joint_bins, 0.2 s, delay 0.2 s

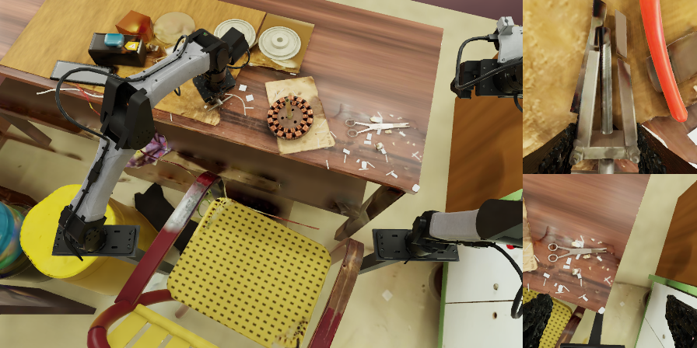R joints -13 78 98 -84 -6 -13, 277 -454 298, 44 1 -90, 2 -100 0, 94. L joints -38 146 133 -72 -15 -71, 432 133 30, 21 15 -96, 55 -84 -1, 48. Camera -157 -10 888, 36 0 -93, 1 -100 1

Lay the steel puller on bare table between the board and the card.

128 128 128 128 128 128 255 120 113 105 143 130 150 14
